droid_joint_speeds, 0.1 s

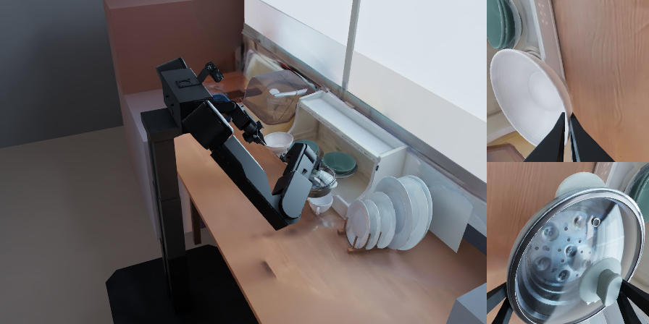R joints -35 35 43 -104 -14 67 65, 530 -161 175, 45 13 -88, 81 35 46, 97. L joints 14 -40 -30 112 -7 -51 -49, 500 198 140, 59 -17 -79, -79 8 -61, 5. Torso joints 40. Base. Camera -250 -1417 1253, 31 77 -56, 93 -37 0

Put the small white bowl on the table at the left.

[0.53, 0.25, 0.00, -0.71, -0.21, -0.28, 0.38, 0.16, -0.31, -0.17, -0.12, 0.06, -0.48, 0.25, 0.63, 1.00, 0.000, 0.000, 0.000, 0.00]
